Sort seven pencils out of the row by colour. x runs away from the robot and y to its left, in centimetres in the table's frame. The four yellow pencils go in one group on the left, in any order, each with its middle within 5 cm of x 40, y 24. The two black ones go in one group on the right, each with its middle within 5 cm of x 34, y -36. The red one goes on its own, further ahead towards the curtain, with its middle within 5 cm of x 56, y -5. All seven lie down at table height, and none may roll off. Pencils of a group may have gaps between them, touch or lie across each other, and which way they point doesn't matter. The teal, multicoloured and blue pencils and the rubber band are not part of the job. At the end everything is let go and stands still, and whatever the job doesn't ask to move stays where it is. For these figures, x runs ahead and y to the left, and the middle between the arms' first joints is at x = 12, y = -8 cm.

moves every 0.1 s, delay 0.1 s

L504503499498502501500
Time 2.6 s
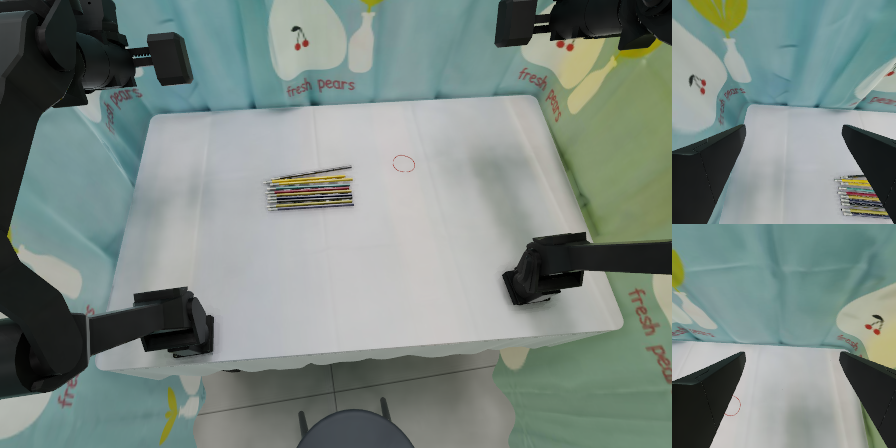C563 R578584381491561579599501511087 L424587361490565575599500513087

L508507498496505502500
L517513496493511505500
L524518495490515507500
L533525493486521510500
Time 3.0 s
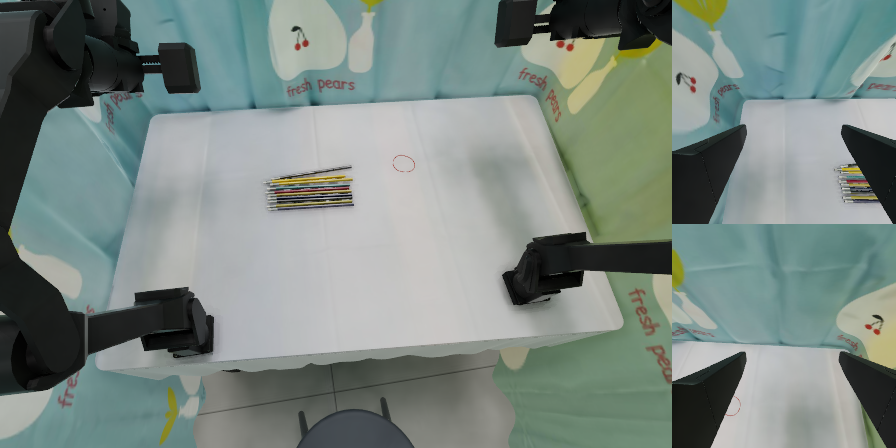C563 R578584381491561579599501511086 L428591359494570571600505504086

L537529492484525511500
L542532491483530513500
L544535490482533513500
L547537489482536513500
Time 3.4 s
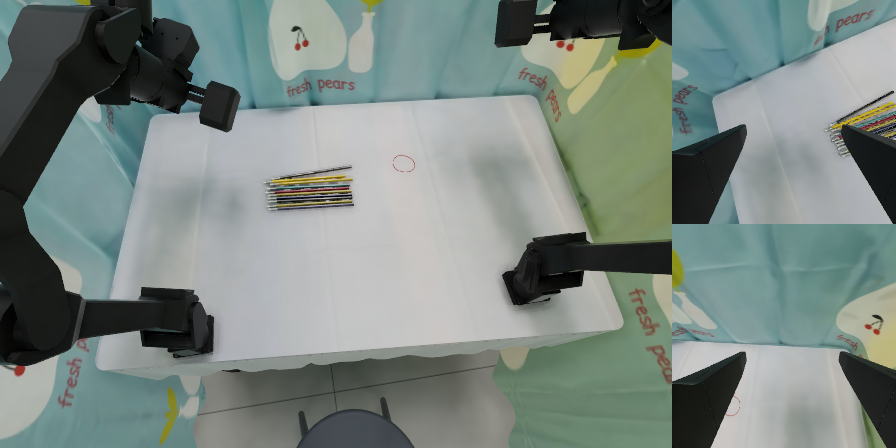C563 R578584381491561579599501511086 L444603356506584553592516464086

L547537489482537513500
L547537489483537512500
L545536489484537512500
L542533491486534510500
